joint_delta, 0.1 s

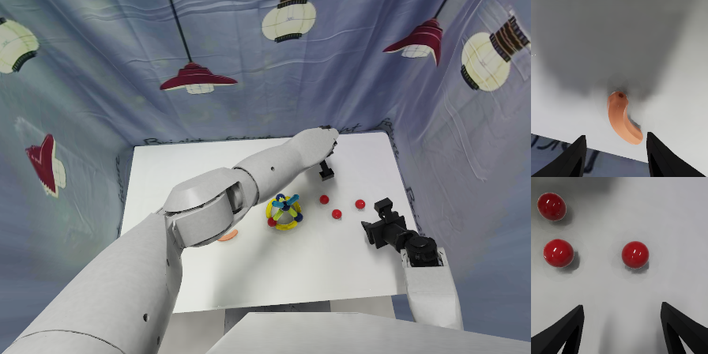R joints 29 -5 -10 105 21 -29 33, 381 -279 83, 61 19 -77, 39 -92 8, 60. L joints 44 2 -76 -45 -65 -11 55, 629 -108 55, 28 -1 -96, -36 93 -11, 47. Torso joints -123. Base. Head 0 65. Camera 161 60 897, 41 0 -91, 0 -100 0

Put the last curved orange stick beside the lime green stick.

R500500500500500500500501 L502495499512500497499501 B500500500
